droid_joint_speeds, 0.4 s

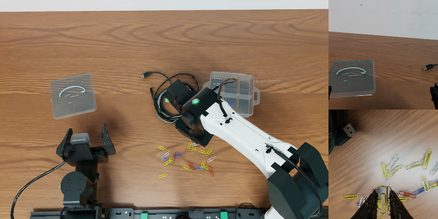R joints 43 103 78 -64 -1 76, 247 -30 91, 0 0 -100, -57 -82 0, 7. L joints 1 1 1 -8 -5 -3, 240 270 166, 99 11 -13, 12 -99 2, 86. Camera 41 30 897, 34 3 -94, 1 -100 -3

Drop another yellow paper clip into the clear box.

[-0.31, 0.15, 0.23, -0.08, -0.01, -0.58, 1.00, 0.00, 0.00, 0.00, 0.00, 0.00, 0.00, 0.01]
